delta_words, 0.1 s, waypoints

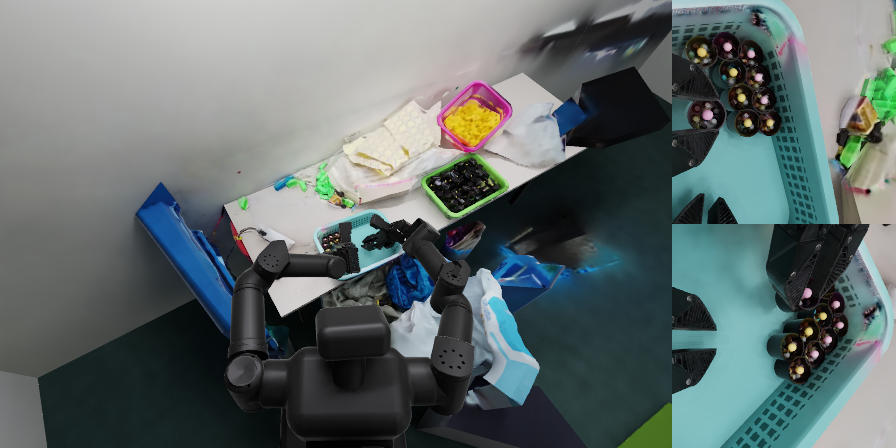R 126 1348 709, -60 79 15, 25 0 97, 17. L 29 1316 678, -8 79 61, 99 0 14, 26. Camera 1388, 0 86 51, 100 0 0

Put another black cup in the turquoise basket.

R right 0 cw 1 close 1 L down 24 near 2 ccw 1 close 10
